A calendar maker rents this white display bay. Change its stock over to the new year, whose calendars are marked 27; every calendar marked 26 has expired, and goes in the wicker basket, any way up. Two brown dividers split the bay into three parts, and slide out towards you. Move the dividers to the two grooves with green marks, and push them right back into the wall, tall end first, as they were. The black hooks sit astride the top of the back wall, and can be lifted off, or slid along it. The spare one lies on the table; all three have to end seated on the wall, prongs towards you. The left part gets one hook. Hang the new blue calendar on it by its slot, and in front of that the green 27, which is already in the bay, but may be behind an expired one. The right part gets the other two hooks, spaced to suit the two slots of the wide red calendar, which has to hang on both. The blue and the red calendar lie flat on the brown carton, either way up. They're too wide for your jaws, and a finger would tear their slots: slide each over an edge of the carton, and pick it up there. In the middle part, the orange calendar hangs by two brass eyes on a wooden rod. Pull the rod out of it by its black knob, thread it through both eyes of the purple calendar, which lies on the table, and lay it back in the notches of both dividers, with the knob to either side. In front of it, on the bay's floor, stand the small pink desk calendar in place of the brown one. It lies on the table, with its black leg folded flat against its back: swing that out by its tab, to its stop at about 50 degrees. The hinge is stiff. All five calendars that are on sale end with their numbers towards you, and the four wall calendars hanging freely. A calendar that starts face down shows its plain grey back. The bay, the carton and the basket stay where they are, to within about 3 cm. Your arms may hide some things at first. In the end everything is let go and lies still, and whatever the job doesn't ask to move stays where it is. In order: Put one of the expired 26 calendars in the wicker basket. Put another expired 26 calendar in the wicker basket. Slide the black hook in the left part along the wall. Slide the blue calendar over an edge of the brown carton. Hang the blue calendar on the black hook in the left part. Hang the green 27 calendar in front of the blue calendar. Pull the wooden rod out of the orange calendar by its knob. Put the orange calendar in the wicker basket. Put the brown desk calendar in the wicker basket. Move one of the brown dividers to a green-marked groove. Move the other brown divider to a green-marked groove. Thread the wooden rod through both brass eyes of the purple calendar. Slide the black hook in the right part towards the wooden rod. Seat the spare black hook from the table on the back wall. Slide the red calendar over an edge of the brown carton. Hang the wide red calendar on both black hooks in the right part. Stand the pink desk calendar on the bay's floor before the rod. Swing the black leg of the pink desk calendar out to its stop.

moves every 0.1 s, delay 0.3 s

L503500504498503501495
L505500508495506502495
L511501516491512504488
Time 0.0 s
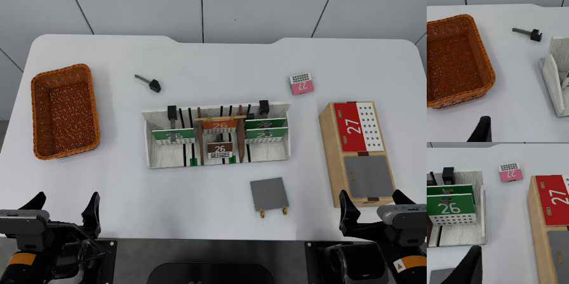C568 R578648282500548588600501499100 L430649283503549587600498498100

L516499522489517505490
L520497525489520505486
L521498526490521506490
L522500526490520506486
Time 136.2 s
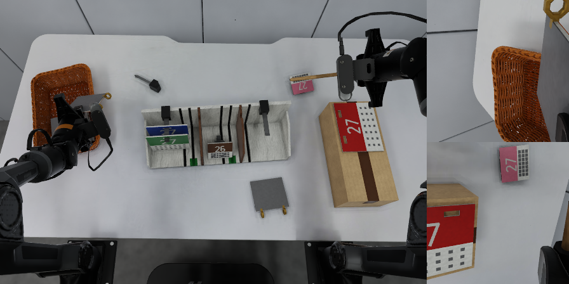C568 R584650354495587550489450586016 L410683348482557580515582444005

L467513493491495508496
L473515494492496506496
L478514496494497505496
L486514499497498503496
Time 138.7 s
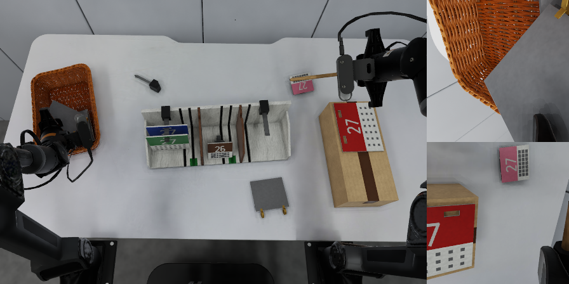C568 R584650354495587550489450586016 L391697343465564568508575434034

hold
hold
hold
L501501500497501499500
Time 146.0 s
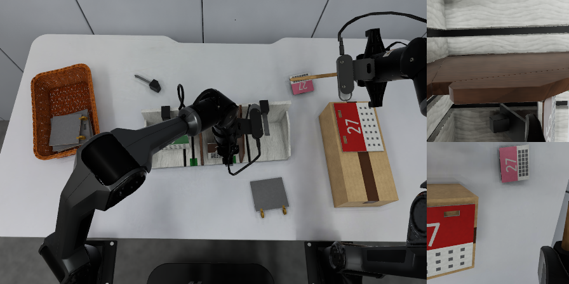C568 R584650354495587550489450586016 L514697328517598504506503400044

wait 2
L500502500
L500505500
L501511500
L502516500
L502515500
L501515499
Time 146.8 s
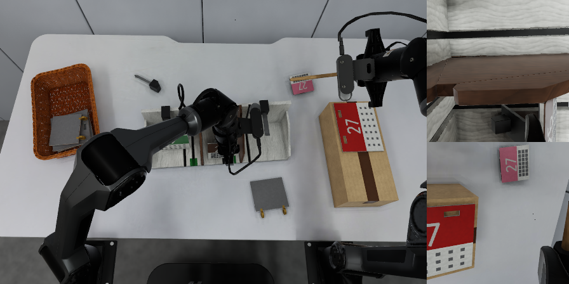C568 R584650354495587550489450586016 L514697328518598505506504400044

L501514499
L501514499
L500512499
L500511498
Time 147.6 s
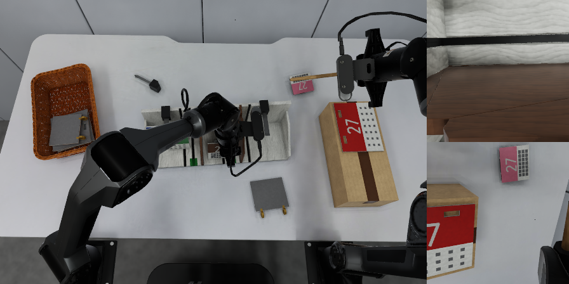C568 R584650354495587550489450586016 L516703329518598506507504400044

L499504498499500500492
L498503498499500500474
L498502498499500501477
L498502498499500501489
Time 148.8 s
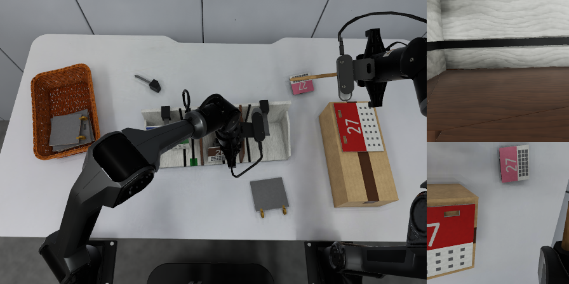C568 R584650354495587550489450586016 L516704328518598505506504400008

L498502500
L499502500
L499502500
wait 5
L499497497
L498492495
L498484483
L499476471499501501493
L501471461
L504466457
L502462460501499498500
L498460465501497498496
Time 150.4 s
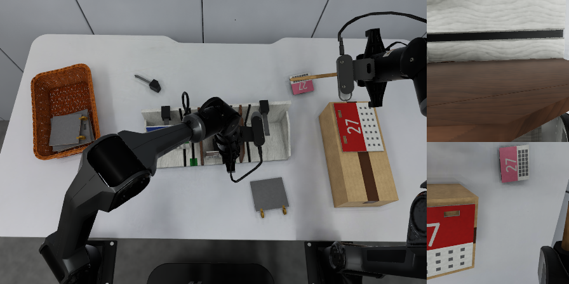C568 R584650354495587550489450586016 L515700321516599503506502400004

L483456484499490497496
L469453501497484497496
L463458512496481497496
L463465517495480497496
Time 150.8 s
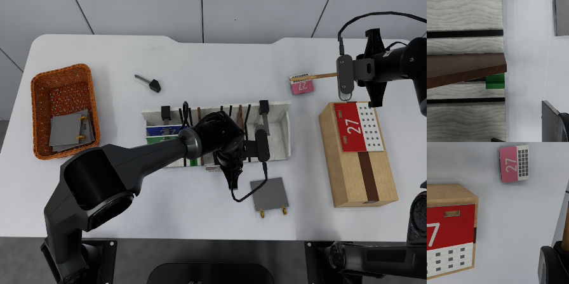C568 R584650354495587550489450586016 L514690309516599503508501400004

L469472514496482497496
L470476513496482497496
L468477515496481497496
L474480512497484497496
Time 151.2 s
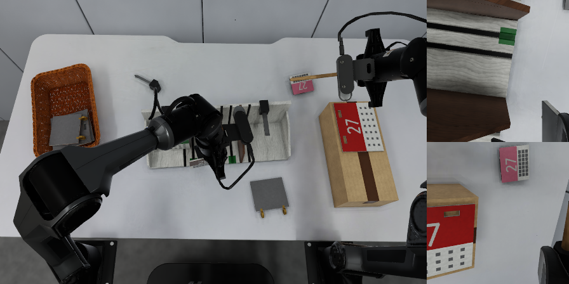C568 R584650354495587550489450586016 L502679315517599502528497404004

L472481514497482497496
L470483517498481497496
L476485513498484498496
L474486515498483498496
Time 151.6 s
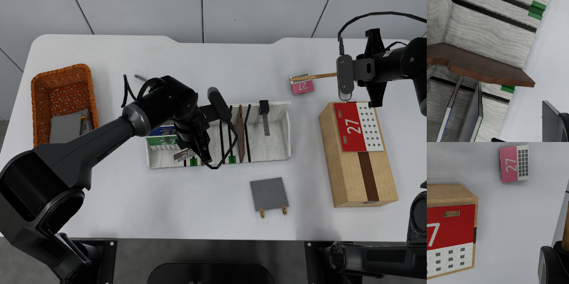C568 R584650354495587550489450586016 L492675321517599501545493411004

L471486518498481497496
L478486515499484497496
L476485518500483496496
L474485520500481496496
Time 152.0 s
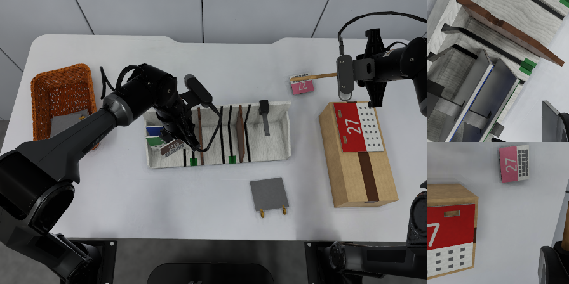C568 R584650354495587550489450586016 L482673327516599501562491422004

L480485518501484496496
L478485520501483496496
L475486523501481496496
L479487519501484496496
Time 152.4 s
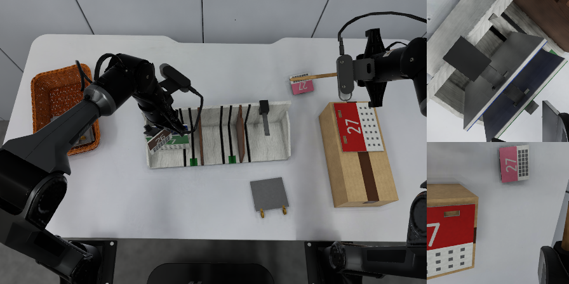C568 R584650354495587550489450586016 L472672333516599501575488435004

L476489521501483496496
L473492522501482496496
L477492520501484496496
L475493521501483496496
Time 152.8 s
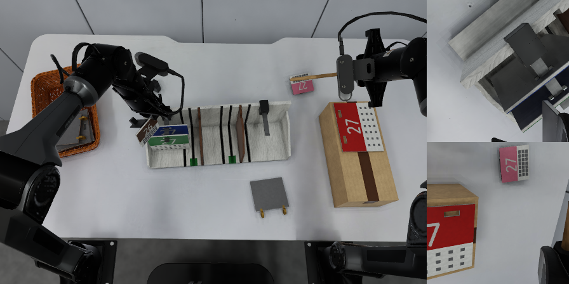C568 R584650354495587550489450586016 L463671339518598504585487450004

L473493523502482495496
L475492522502483495496
L473493523502483495496
L471493524503483495496
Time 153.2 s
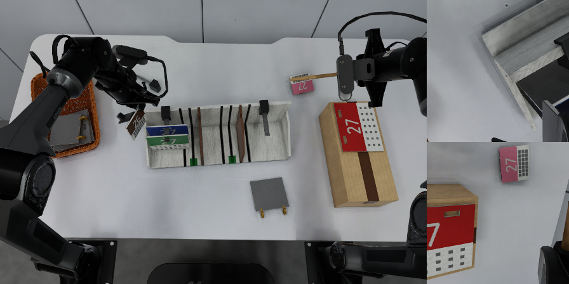C568 R584650354495587550489450586016 L454671346519598506593484467004

L473493523503484496496
L471494523503483496496
L469494524503482496496
L470494523503483496496
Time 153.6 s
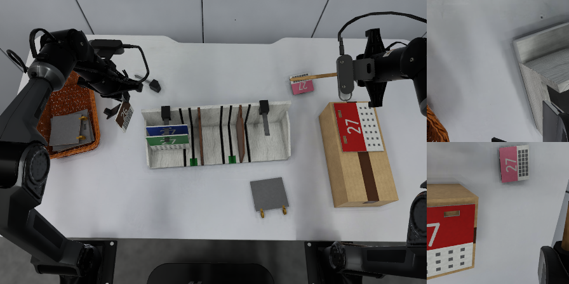C568 R584650354495587550489450586016 L443672352521597509597481484004

L468495523504483495496
L467496524505483495496
L467496524505483496496
L465496526506483496496
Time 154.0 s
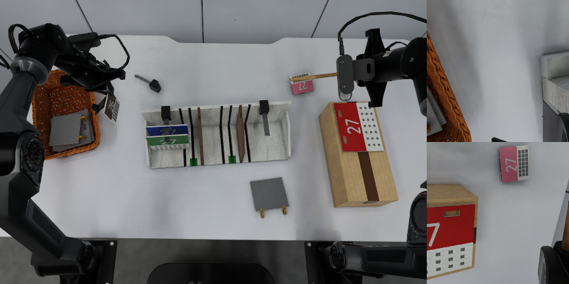C568 R584650354495587550489450586016 L432673358521597513598478502004

L464497526506483496496
L463497526506483496496
L463499525506482497496
L462499525507482497496
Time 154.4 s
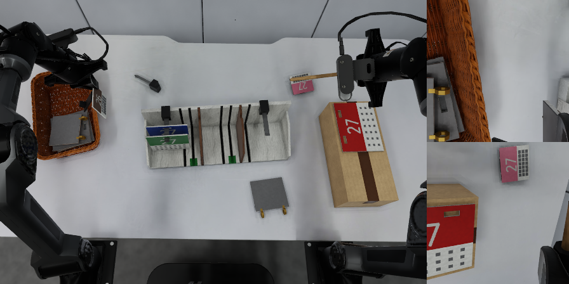C568 R584650354495587550489450586016 L420676364523596517595474519004

L462500525507482497496
L461501524507482497496
L461503524507482497496
L461504524507483497496
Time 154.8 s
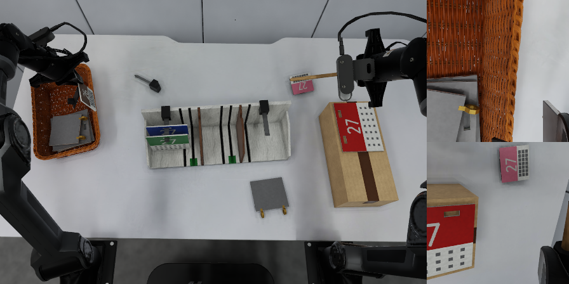C568 R584650354495587550489450586016 L408680370522595522589471536004

L462506524506483497496
L463508524506482497496
L465509523506483497496
L469512521506484498496
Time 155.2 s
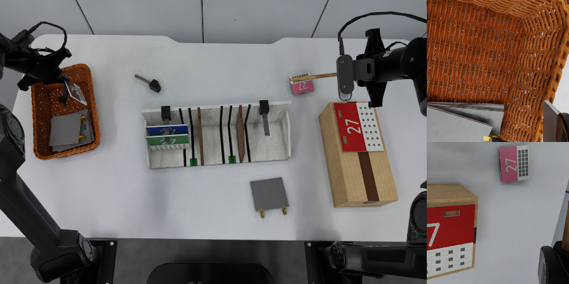C568 R584650354495587550489450586016 L395685375521594528580467551004

L474513519506487498496
L480510517506489499496
L486507515506492500496
L491504513506495501496
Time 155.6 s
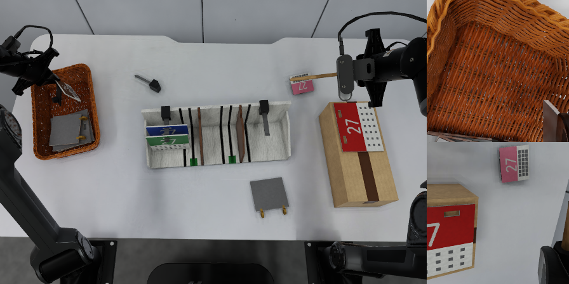C568 R584650354495587550489450586016 L385694379519593531569465563004

L494502512506497501496
L495501510505497501496
L495500507504498501496
L496497506504498501496
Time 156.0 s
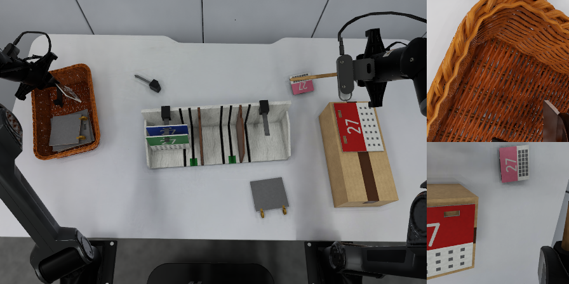C568 R584650354495587550489450586016 L383700381518592534565463566004

L497497505504499501496
L497498506504499501496
L497500506504499501496
L497500505503499501496
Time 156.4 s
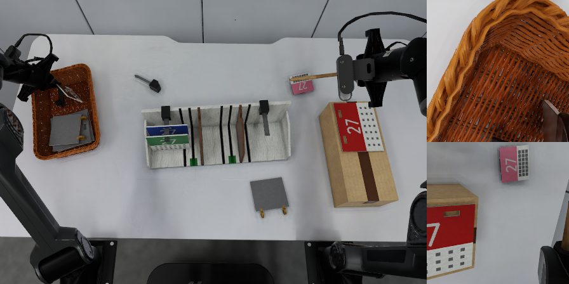C568 R584650354495587550489450586016 L382702381518592535565463566004

L497497505503499501496
L497497505503499501496
L497496505503499501496
L497496505503499501496
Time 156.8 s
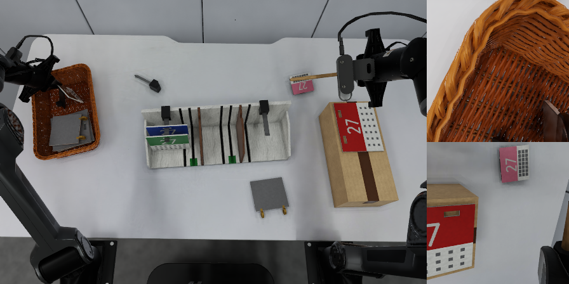C568 R584650354495587550489450586016 L382704382518592535565462566004

L497497505503499501496
L497497505503499501496
L497497504
L498497502
L499497501
L500497500
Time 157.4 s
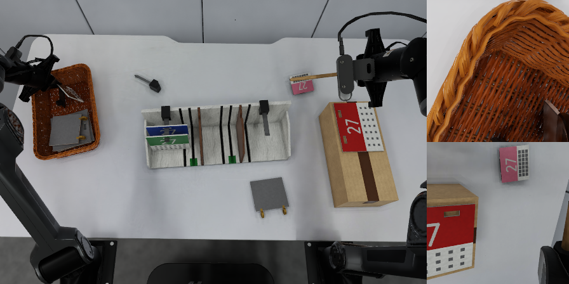C568 R584650354495587550489450586016 L382704383517591537565461566004

L500497500
L500497500
L500497500
L500497500
L500497500
L500498500
L500498501
L500498501
L500498501
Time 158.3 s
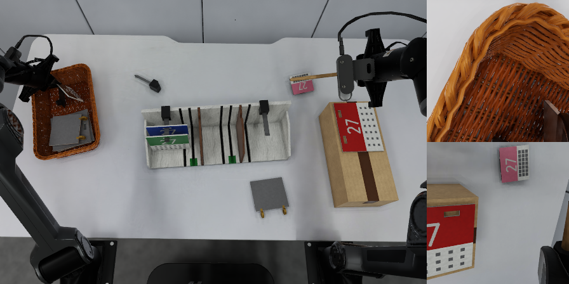C568 R584650354495587550489450586016 L382703383517591537564461566004

hold
hold
L500499501500500500532
L500499500500500500532
L500499500500500500521
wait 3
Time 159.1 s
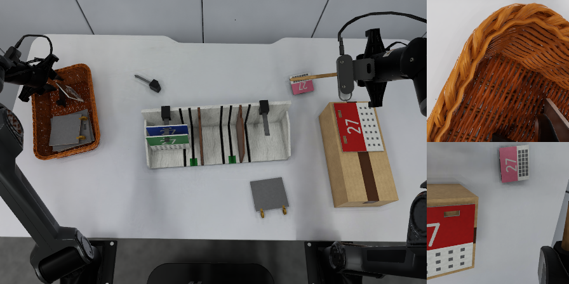C568 R584650354495587550489450586016 L382703383517591538564461566034

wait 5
L499495498
L498489496
L498479490
L499472485
L512475479496503500500
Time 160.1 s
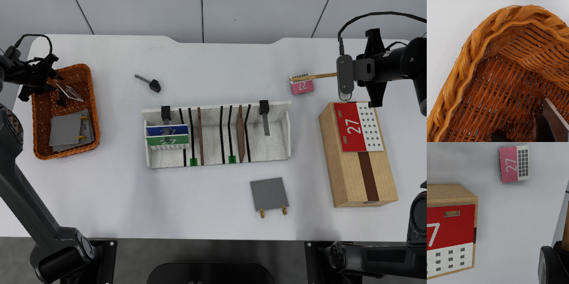C568 R584650354495587550489450586016 L381702383517591538565460565034

L524481476493505500500
L523492480493505500500
L530497481492506501500
L537500480491507501500
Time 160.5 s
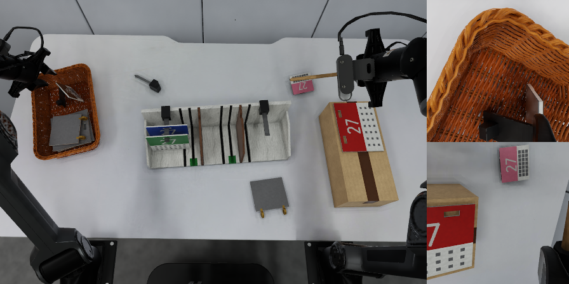C568 R584650354495587550489450586016 L382691379516591538566461564034

L542499478491508501500
L544499477491508502500
L543499476491508503500
L542500476491508503500
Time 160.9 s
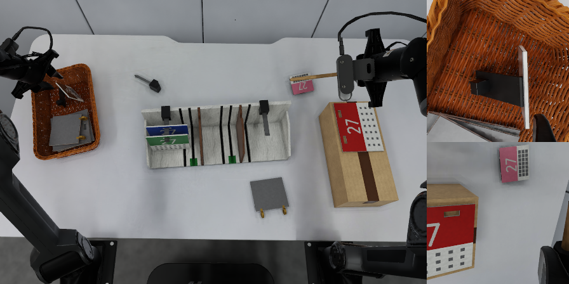C568 R584650354495587550489450586016 L392688373517594531571467562034

L542501475491509504496
L541501474491509504500
L541501473491509505500
L540501473492508505500
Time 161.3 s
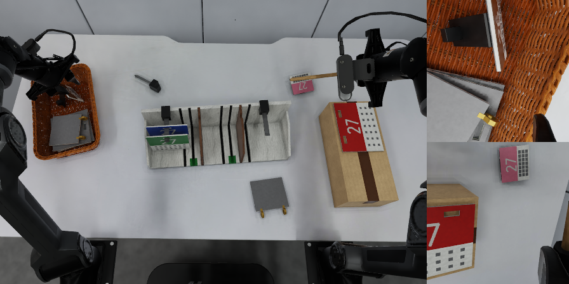C568 R584650354495587550489450586016 L406685367516596522578474557033

L540501473492508506500
L540501474493508506500
L539501474493508506500
L539500474494508507500
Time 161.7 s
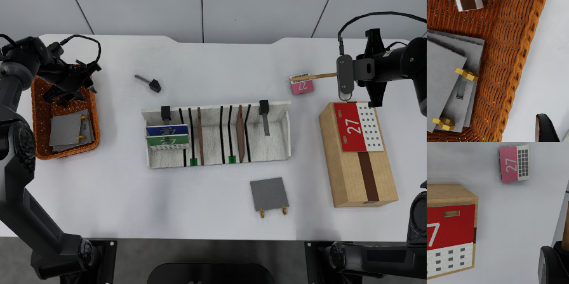C568 R584650354495587550489450586016 L419684360512598514585482550031

L539500474495508507500
L539500475496508507495
L538500476497508507495
L538499477498507507500
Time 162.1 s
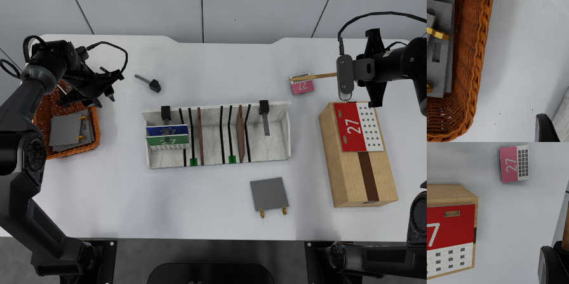C568 R584650354495587550489450586016 L433682353507599509590490542031

L538499477499507506500
L538499478500506506500
L538499478501506505500
L538500479502506505500
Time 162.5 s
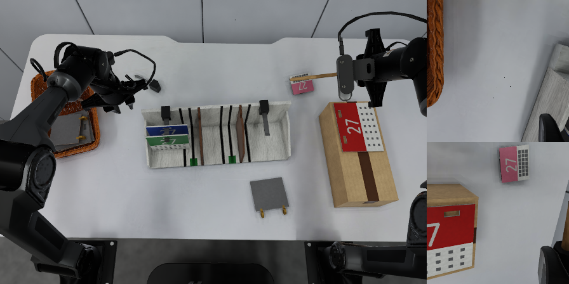C568 R584650354495587550489450586016 L446680347501600509594496534027

L538501479502506504500
L538502480502506504500
L538504480503506503500
L538506480503506503500
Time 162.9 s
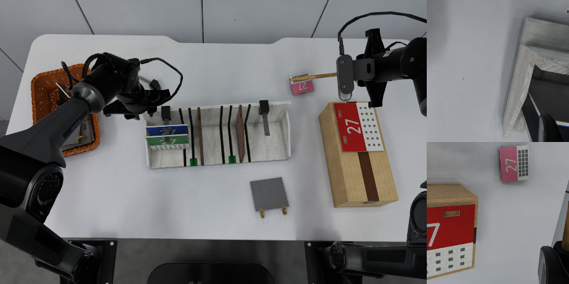C568 R584650354495587550489450586016 L460678341498599512596499527027

L538507480504506502500
L538510481504506501500
L538513480504507501500
L537515480504507501500
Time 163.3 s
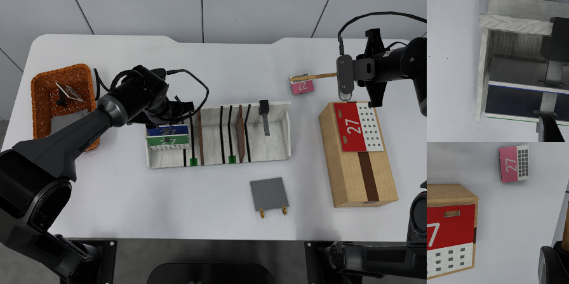C568 R584650354495587550489450586016 L473678334497599516598500520027

L525515486502505502500
L520517488501504502500
L517519488501504502500
L518519487502505501500
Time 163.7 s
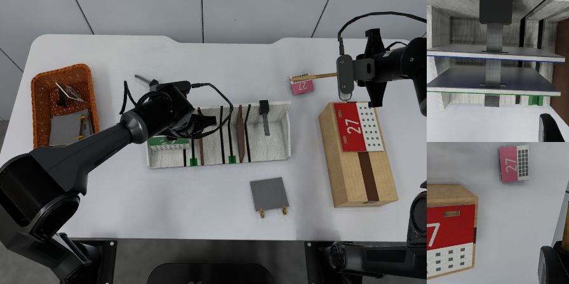C568 R584650354495587550489450586016 L485679328499598521599499513027

L515518488501505501500
L513516490501504502500
L509515492500503502500
L506515495
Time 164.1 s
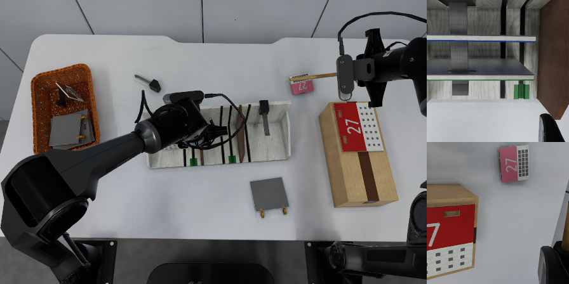C568 R584650354495587550489450586016 L490682325499597523600499509027

L503516498
L501517499
L501518499
L500518499
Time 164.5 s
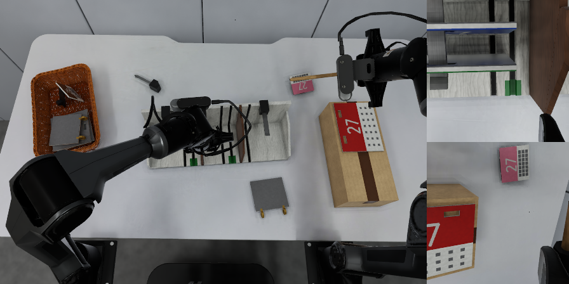C568 R584650354495587550489450586016 L493684323499597523600499507027

L500515498
L499512498
L499510498
L498510497
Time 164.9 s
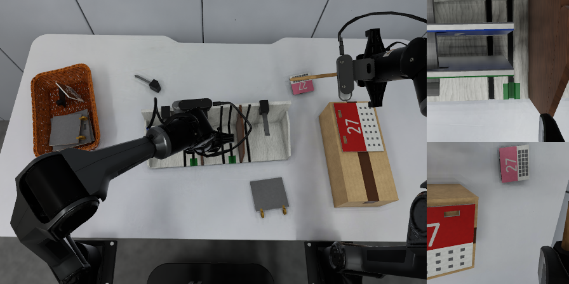C568 R584650354495587550489450586016 L493687324499597523600499507027

L498510497
L499510497
L499507498
L500504499
hold
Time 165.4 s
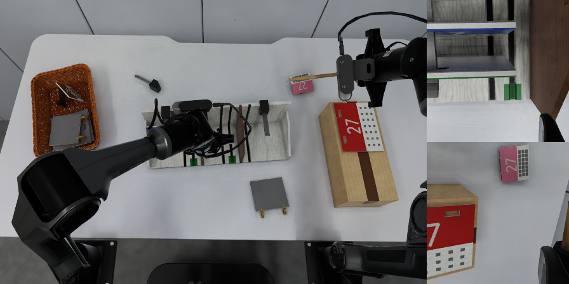C568 R584650354495587550489450586016 L493689324499597523600500507027

hold
hold
hold
L500505502501501500500
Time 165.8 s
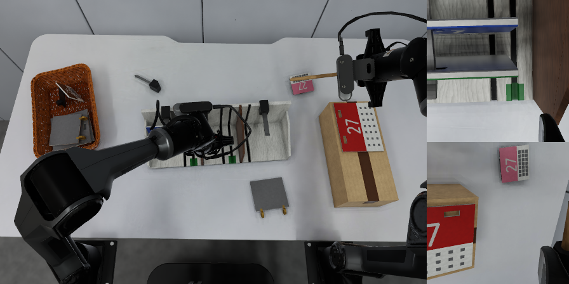C568 R584650354495587550489450586016 L493690323498597523600500506027

L500509504
L501514505
L500514505
L499512505
L498510506
L498508505
